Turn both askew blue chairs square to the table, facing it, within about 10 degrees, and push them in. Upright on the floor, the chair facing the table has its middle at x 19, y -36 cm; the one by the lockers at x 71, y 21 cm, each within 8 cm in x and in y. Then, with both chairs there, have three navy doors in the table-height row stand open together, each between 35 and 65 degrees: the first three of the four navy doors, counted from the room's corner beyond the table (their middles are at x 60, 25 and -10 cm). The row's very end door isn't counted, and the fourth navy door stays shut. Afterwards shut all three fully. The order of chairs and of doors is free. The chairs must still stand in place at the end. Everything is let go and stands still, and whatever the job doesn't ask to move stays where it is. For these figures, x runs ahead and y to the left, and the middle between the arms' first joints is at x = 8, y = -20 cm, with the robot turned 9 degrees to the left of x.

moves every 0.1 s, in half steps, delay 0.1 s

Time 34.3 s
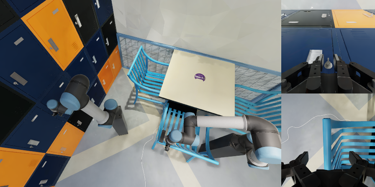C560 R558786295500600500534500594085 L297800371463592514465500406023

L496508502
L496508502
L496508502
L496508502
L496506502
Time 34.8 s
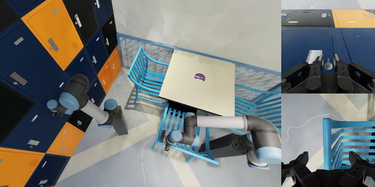C560 R558786295500600500534500594085 L297801371463592514465500406023

L498504500500500500491
L498502500500500500491
L498502500500500500487
L498502500500500500487
L498502500500500500491
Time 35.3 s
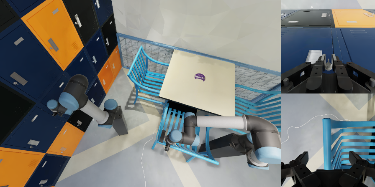C560 R558786295500600500534500594085 L297802371463592514465500406014

L498502500500500500492
L506496500500500500489
L506496500500500500489
L506498500500500500487
L506498500
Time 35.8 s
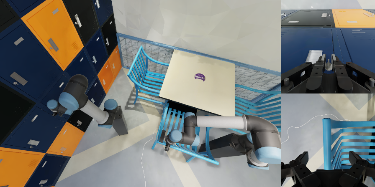C560 R558786295500600500534500594085 L297802371463592514465500406013

L504498502
L504498502
L504498502
L504498502
L504498502
L504498502
L504498502
L502498502
L514498499500496500490
L526498496500490500490
L534498494500488500490
L541498493500484500490
L545498493500484500490
